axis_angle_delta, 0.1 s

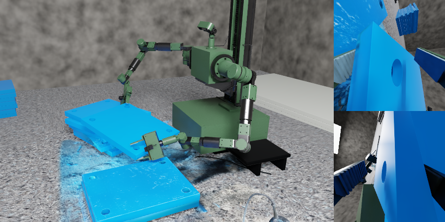R 534 -274 260, 26 89 -37, 27 -43 -86, 83. L 598 261 167, 89 -31 -33, 21 -35 91, 86. Camera 938 1742 965, -32 -88 -34, -94 34 0

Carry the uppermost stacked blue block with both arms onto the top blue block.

right position: 0.6 -0.3 0.3; rotation: 0.05 -0.06 -1.00 0.7; gripper: 8.2
left position: 0.0 0.0 0.0
